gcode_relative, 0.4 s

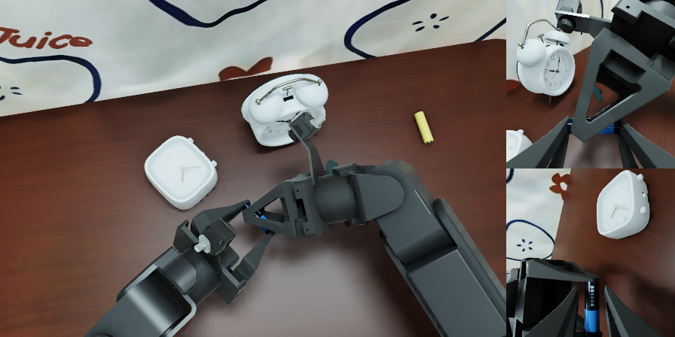R 490 24 98, 5 88 -47, 34 -46 -82, 26. L 479 26 96, 56 -76 -31, -80 -59 0, 48. Camera 352 48 739, 29 -4 -96, -13 -99 0

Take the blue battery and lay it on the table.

T1 G91 G1 X-1.6 Y-13.0 Z7.8 A0.0 B0.0 C0.2 S28.1
T2 G91 G1 X-0.5 Y1.5 Z-1.2 A-0.1 B0.1 C0.2 S3.1
